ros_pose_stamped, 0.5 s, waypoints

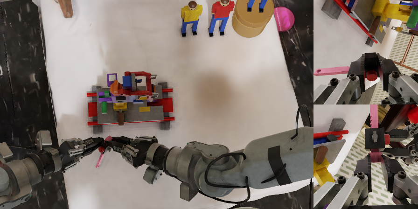R 342 87 129, 53 72 -45, -43 69 58, 17. L 349 119 108, 21 -81 -54, 38 -45 81, 16. Camera 107 33 1359, 23 -6 -97, -25 -97 0
right_pose: {position: {x: 0.3420, y: 0.0875, z: 0.1288}, orientation: {x: -0.092, y: 0.847, z: 0.383, w: 0.356}}
right_gripper: {position: 0.0168}
left_pose: {position: {x: 0.3494, y: 0.1188, z: 0.1076}, orientation: {x: 0.850, y: 0.220, z: -0.001, w: 0.479}}
left_gripper: {position: 0.0158}

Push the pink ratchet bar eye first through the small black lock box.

right_pose: {position: {x: 0.3315, y: 0.0895, z: 0.1204}, orientation: {x: -0.094, y: 0.845, z: 0.382, w: 0.363}}
right_gripper: {position: 0.0000}
left_pose: {position: {x: 0.3498, y: 0.1188, z: 0.1080}, orientation: {x: 0.848, y: 0.220, z: -0.002, w: 0.482}}
left_gripper: {position: 0.0000}
